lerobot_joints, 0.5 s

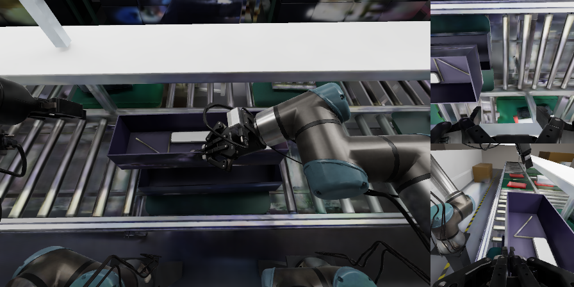R joints 91 -113 124 -99 -35 85, 309 58 331, -3 81 -58, 100 7 5, 5. L joints 72 -127 112 -102 -81 -16, 369 364 423, 48 1 -88, 0 100 1, 88. Camera 90 15 767, 50 0 -87, -1 -100 -1
{"right_j1.pos": 90.8, "right_j2.pos": -112.7, "right_j3.pos": 123.7, "right_j4.pos": -99.2, "right_j5.pos": -35.3, "right_j6.pos": 84.6, "right_grip.pos": 5, "left_j1.pos": 71.7, "left_j2.pos": -127.1, "left_j3.pos": 112.0, "left_j4.pos": -102.0, "left_j5.pos": -80.8, "left_j6.pos": -15.7, "left_grip.pos": 100}

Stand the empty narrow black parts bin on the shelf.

{"right_j1.pos": 90.8, "right_j2.pos": -109.9, "right_j3.pos": 119.9, "right_j4.pos": -88.6, "right_j5.pos": -36.7, "right_j6.pos": 84.3, "right_grip.pos": 0, "left_j1.pos": 71.7, "left_j2.pos": -127.1, "left_j3.pos": 111.7, "left_j4.pos": -101.8, "left_j5.pos": -80.8, "left_j6.pos": -15.8, "left_grip.pos": 100}
